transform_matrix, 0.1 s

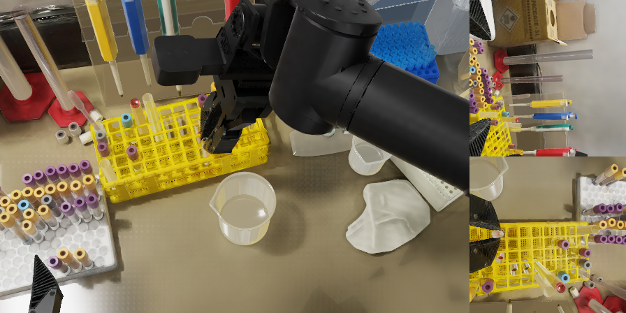R 533 -19 95, -2 35 -94, 100 8 0, 11. L 385 234 219, 97 -12 -23, -14 -99 -4, 95. Camera 165 6 833, 41 -7 -91, -16 -99 0
right matrix: -0.074 0.997 -0.024 0.533 0.934 0.078 0.348 -0.019 0.349 0.003 -0.937 0.095; gripper: 0.011
left matrix: 0.221 -0.136 0.966 0.385 -0.069 -0.990 -0.123 0.234 0.973 -0.039 -0.229 0.219; gripper: 0.095

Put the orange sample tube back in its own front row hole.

right matrix: -0.076 0.997 -0.026 0.532 0.935 0.080 0.345 -0.019 0.346 0.002 -0.938 0.088; gripper: 0.004
